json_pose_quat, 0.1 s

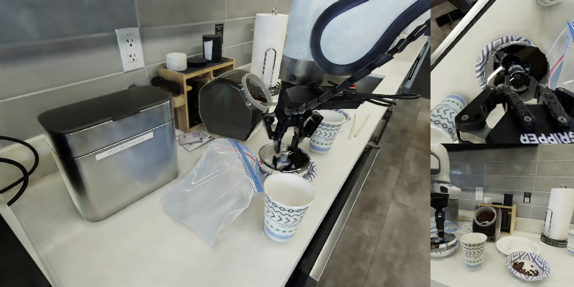R 438 190 88, 1 0 -100, 34 94 0, 38. Camera 84 562 408, 75 -38 -54, -45 -89 1
{"arm": {"position": [0.438, 0.190, 0.088], "rotation": [0.005, 0.175, 0.985, 0.001], "gripper": 0.038}}

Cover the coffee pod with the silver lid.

{"arm": {"position": [0.438, 0.190, 0.086], "rotation": [0.001, 0.175, 0.985, -0.003], "gripper": 0.056}}
